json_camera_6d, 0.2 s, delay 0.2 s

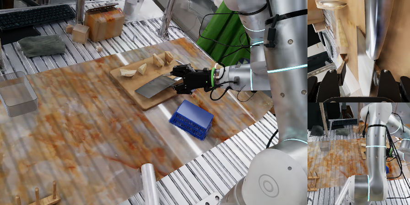R 57 -91 1186, -92 1 39, 18 90 39, 45. Camera 804, 24 -67 -70
{"arm": {"position": [0.057, -0.091, 1.186], "rotation": [0.346, -0.430, 0.834, 0.179, 0.903, 0.391], "gripper": 0.045}}

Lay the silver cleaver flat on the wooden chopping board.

{"arm": {"position": [0.060, -0.092, 1.186], "rotation": [0.346, -0.430, 0.834, 0.179, 0.903, 0.391], "gripper": 0.049}}
